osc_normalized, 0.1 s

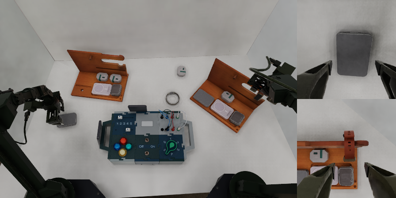R 350 -457 189, 29 -30 -91, -70 -71 1, 47. L 347 406 44, -7 -2 -100, 98 17 -7, 67. Camera -3 -1 871, 46 0 -89, -3 -100 -2

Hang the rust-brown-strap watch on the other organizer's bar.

[0.001, -0.002, 0.002, 0.000, 0.000, 0.000, -0.36, 0.003, 0.000, 0.004, 0.000, 0.000, 0.000, -1.00]
